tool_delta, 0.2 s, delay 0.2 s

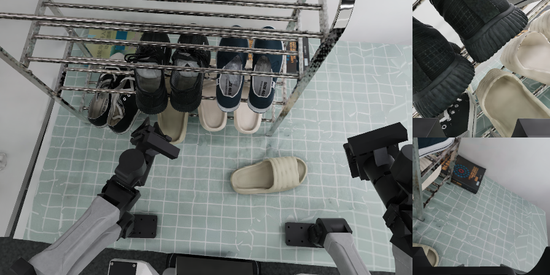R 379 633 162, 7 59 81, 89 -40 22, 49. L -164 760 281, 24 18 95, 73 61 -30, 27. Camera 915, 0 96 30, 100 0 0

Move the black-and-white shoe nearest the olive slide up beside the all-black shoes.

R500500500500500500501 L469485463521474408523
